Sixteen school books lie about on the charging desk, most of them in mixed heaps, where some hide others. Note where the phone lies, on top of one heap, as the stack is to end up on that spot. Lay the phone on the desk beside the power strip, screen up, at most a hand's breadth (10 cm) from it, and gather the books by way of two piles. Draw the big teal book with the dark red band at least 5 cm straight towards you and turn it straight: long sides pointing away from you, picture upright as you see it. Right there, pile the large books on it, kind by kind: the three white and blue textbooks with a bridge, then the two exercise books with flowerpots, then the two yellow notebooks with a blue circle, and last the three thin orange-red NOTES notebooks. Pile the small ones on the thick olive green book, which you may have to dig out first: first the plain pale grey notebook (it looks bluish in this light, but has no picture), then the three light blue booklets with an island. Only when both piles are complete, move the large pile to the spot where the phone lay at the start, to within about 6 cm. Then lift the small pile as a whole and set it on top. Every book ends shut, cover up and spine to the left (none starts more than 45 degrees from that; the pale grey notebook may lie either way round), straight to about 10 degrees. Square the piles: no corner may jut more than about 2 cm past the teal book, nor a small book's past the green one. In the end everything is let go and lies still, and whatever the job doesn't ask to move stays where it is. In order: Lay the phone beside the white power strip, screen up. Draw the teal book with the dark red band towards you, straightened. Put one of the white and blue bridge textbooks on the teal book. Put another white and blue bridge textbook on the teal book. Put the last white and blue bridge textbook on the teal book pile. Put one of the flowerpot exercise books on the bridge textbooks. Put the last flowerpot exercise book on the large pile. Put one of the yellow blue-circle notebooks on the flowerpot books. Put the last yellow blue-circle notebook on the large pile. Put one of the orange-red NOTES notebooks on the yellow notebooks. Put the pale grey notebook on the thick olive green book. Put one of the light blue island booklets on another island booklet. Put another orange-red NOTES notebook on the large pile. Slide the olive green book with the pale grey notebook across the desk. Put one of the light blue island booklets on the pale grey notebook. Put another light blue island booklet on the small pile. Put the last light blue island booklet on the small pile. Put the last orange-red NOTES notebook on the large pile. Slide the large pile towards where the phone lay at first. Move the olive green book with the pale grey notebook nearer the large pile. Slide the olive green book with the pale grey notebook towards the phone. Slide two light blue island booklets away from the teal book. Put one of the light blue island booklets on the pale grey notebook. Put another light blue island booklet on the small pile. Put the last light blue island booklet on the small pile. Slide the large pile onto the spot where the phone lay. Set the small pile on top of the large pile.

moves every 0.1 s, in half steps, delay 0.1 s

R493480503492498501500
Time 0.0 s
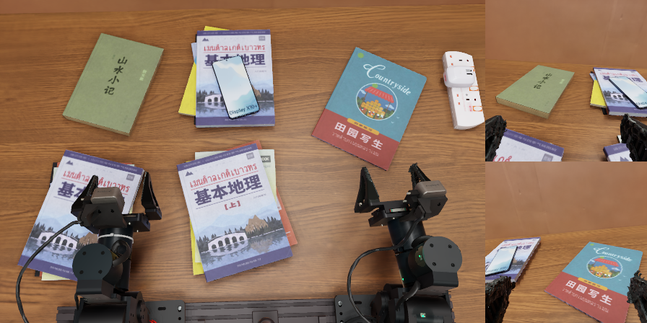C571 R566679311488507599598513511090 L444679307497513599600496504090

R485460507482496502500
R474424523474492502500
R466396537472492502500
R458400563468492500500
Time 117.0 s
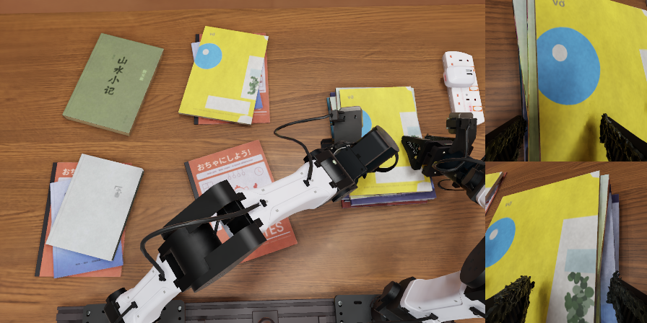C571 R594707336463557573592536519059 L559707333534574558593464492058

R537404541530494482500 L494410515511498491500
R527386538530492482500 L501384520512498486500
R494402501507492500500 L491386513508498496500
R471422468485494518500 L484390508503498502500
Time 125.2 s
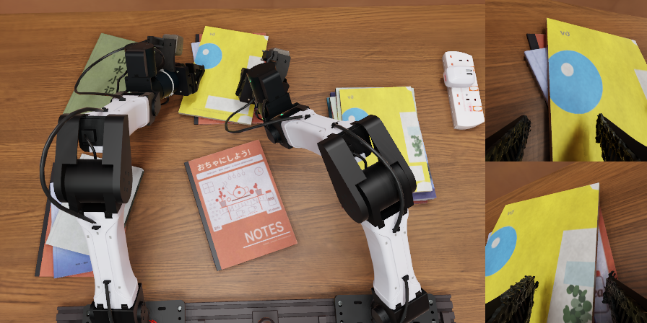C571 R505718381479556580592538497052 L470716386549556567587463468052

hold
hold
L499496502
R503496502 L500496503
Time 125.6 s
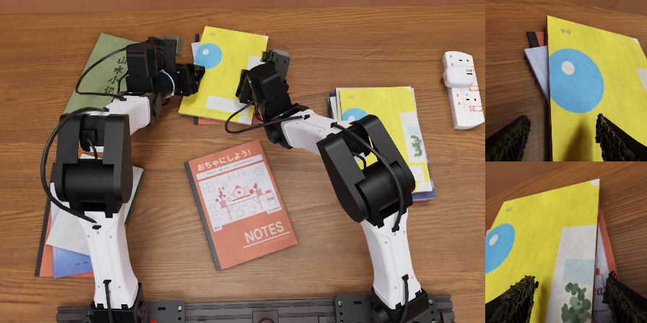C571 R505718381479556580593538498052 L469717386548557567587463469052

R503498502 L500496503
L500496503
L502496501
L500496503
L500496503
R486498492501502498500 L512496496500502497500
R473496486 L523498492
R464494485502500501500 L534498487499508494500
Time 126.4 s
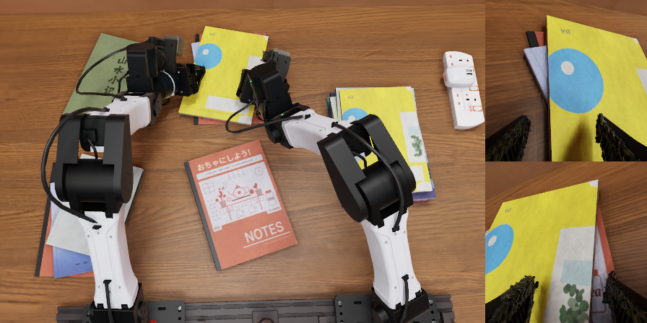C571 R505718381479556580593537498052 L471716386549556567587463468052

R456490483501494506500 L539498483497510493500
R452486485500492510500 L539498479497514490500
R446482486501486513500 L546496473495518487500
R434476483498482516500 L559494466494524484500
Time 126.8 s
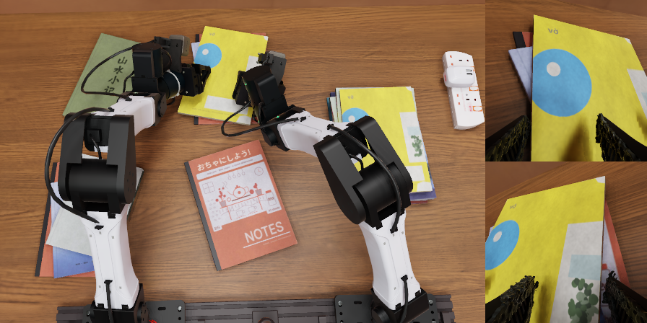C571 R503718380479556580593537498052 L473716386550556566587462467052

R419472480499478519500 L572492460495530479500
R419454482501478520500 L570476464497530480500
R418438484502478521500 L570458466498528479500
R419414487505478523500 L571436469502530480500
R419390487508478523500 L570414471504530481500
R418368488510478524500 L571392472507530480500
R417348493513478526500 L571372479511528481500
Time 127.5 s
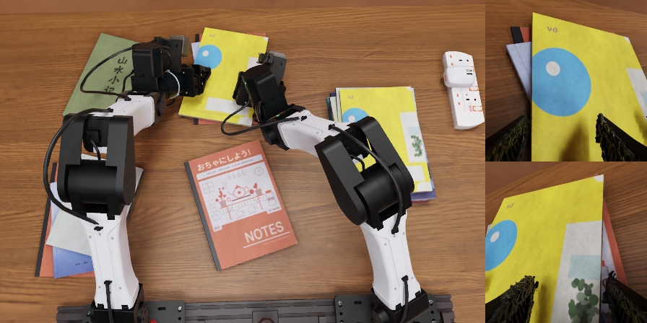C571 R504717379480559578593536497052 L474714384551558564586460468052

R423330492516478526500 L575354480514528480500
R432324486518476527500 L582344477515526482500
R454330475516474526500 L603350462514526480500
R477344464513472524500 L624360446511524481500
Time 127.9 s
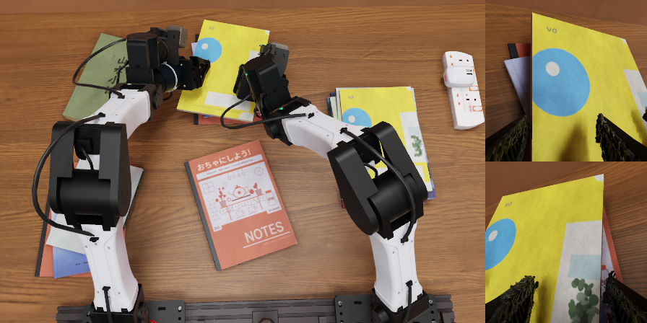C571 R505705379479557579593538498052 L474702384551556566586460467052

R500374448511470520500 L647388427507522483500
R507400439509466519500 L654418413502520484500
R508420433507462517500 L655436409499518484500
R505420435509460519500 L651440411499516484500
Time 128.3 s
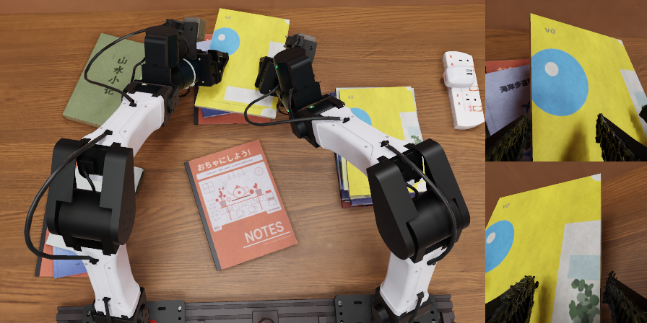C571 R519697373478557579592538498052 L489692377551554567586460467052

R502416435510458517500 L646434412500514483500
R500414434512456518500 L643428412502514484500
R500418431510456517500 L642430409500514483500
R501426430509454519500 L643436408500512483500
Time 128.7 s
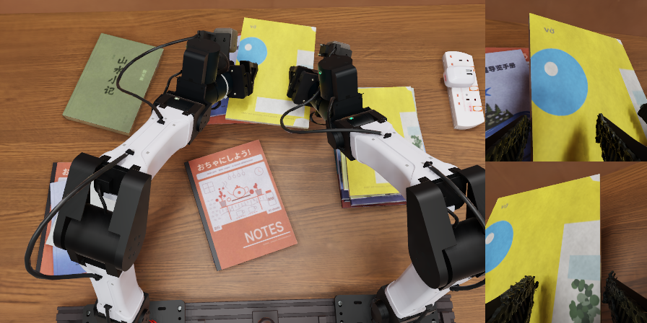C571 R535692366476557579592538501052 L504687369548554569587461470052

R499438428507452517500 L642442407497510483500
R500446427507452517500 L640446406497510483500
R500452427507452517500 L641454408497510483500
R499454428509450519500 L640458413498510482500
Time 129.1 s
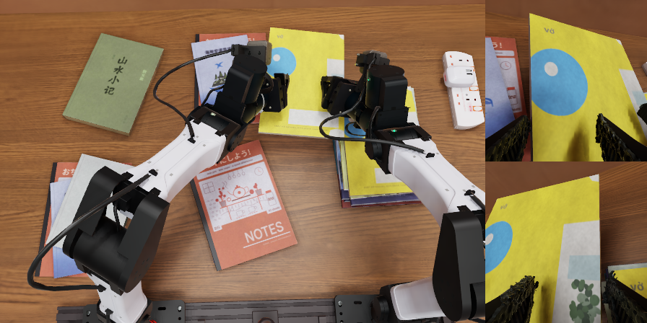C571 R553691357472558577592539504052 L522686358545555570588460475052

R500454431511450520500 L639462414497508483500
R500456431513450519500 L639466417497506483500
R502458431513452519500 L640466423497504483500
R502460431513452519500 L638468426497504483500
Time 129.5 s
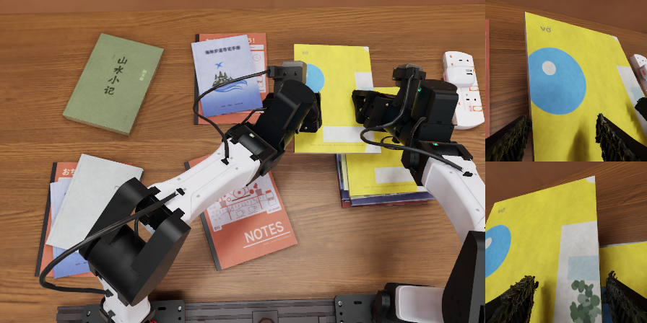C571 R566691351469558576592539507052 L535686349542556571589460479052

R502460435513452519500 L634468425495502482500
R503454441516452519500 L631466429497502480500
R506456446521454519500 L628468429498500482500
R508452457523454519500 L627470431499498480500
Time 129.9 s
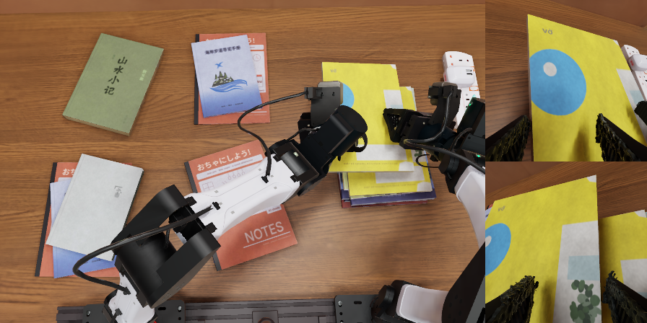C571 R581693341466560572591541509052 L551687340538557573590461483052

R499474467525458517500 L616490440499498480500
R490502476525460517500 L603512448499500480500
R465522483522464518500 L575532460497504483500
R452530488519468518500 L556538469498506486500
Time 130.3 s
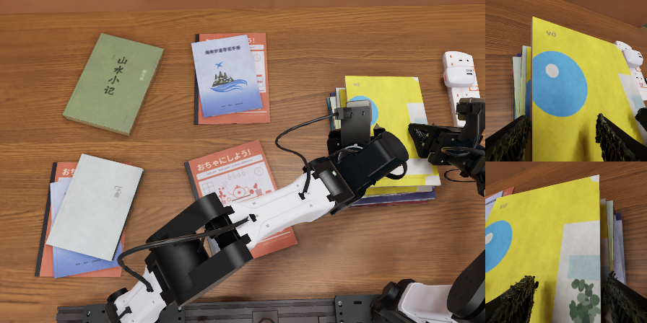C571 R592698337463558572591539515052 L562693334534556576591460488052

R439522489512472521500 L542530476496508488500
R437520485505476523500 L537528472494512491500
R436508487505478523500 L536524469493514490500
R438502488505478523500 L537522468493514490500
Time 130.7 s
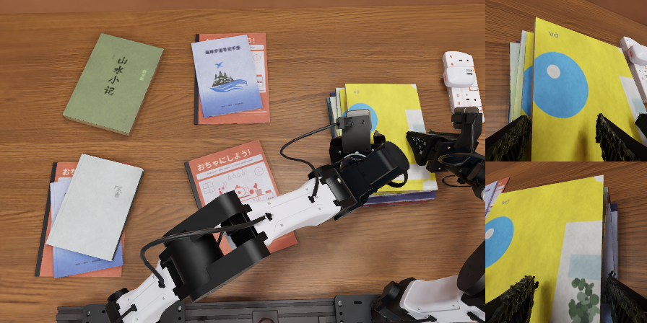C571 R593705336462558572591538518052 L562698335532555577591460490052

R453496494506484516500 L522520476495510497500
R467494499506488509500 L504520483498504503500
R481496499504492505500 L490518490501500506500
R497498500503496500500 L477518498501496508500
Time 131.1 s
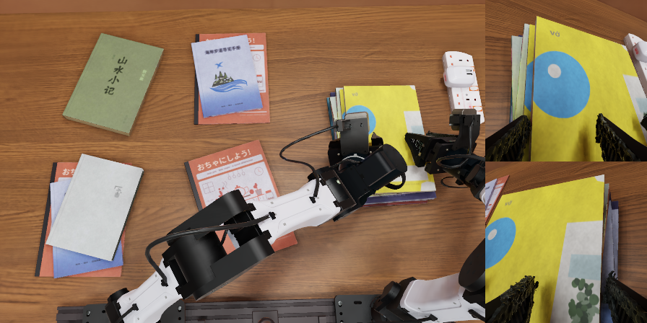C571 R593705336461557572591537519052 L562701334532556577591460491052

R511490508507498497500 L470512498501496508500
R525480517512498494500 L461504500501496508500
R534456529518496488500 L462484502502496504500
R539432538524496483500 L467456506506496499500
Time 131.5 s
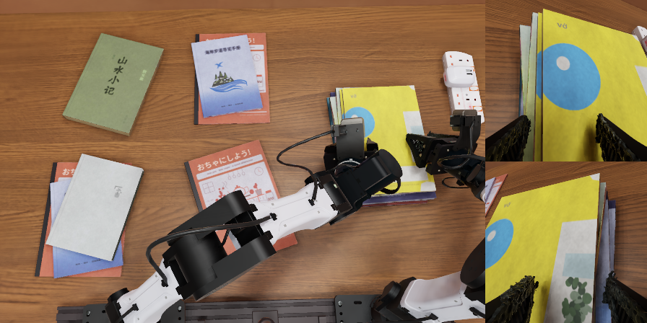C571 R595705337463557573592534520052 L559706333529559576593464492052

R532408537527496482500 L482410512509498491500
R521394532526496484500 L492380514512498486500
R492406497503496502500 L486386510508498496500
R468424465481496521500 L479396505502498504500
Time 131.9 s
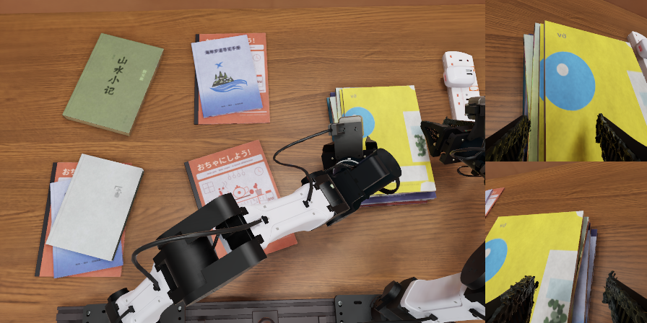C571 R599696340465555576593529522052 L558697332531557576592462491052

R472446473486496517500 L484416506
R491454499 L492428511506498495500
R500460507511498498500 L494444513506498495500
R498464506510498497500 L490454510507498497500
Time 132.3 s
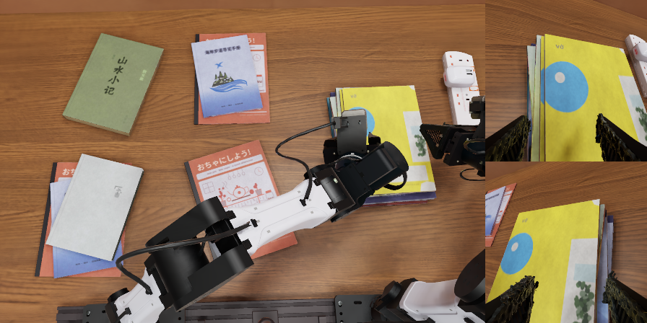C571 R596693336460559570590539519052 L557693332529559575593465492052

R497464505508498499500 L492452511506498495500
R498468506508498499500 L492452511506498495500
R499480504506498499500 L492456511505498496500
R497492500 L492468511
